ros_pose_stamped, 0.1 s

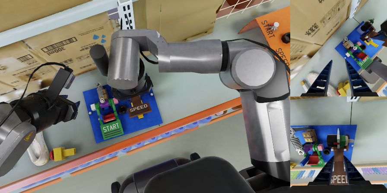R 347 -4 83, -13 1 -99, -3 -100 0, 30. L 395 188 138, 30 -30 -91, -71 -71 0, 40. Camera 205 11 846, 18 -6 -98, -33 -94 0
right_pose: {position: {x: 0.3469, y: -0.0041, z: 0.0832}, orientation: {x: -0.998, y: 0.016, z: 0.066, w: 0.003}}
right_gripper: {position: 0.0298}
left_pose: {position: {x: 0.3951, y: 0.1880, z: 0.1377}, orientation: {x: 0.903, y: -0.373, z: 0.198, w: 0.082}}
left_gripper: {position: 0.0403}

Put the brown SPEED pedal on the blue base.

right_pose: {position: {x: 0.3469, y: -0.0040, z: 0.0781}, orientation: {x: -0.998, y: 0.017, z: 0.063, w: 0.001}}
right_gripper: {position: 0.0000}
left_pose: {position: {x: 0.3951, y: 0.1878, z: 0.1376}, orientation: {x: 0.903, y: -0.373, z: 0.199, w: 0.082}}
left_gripper: {position: 0.0400}
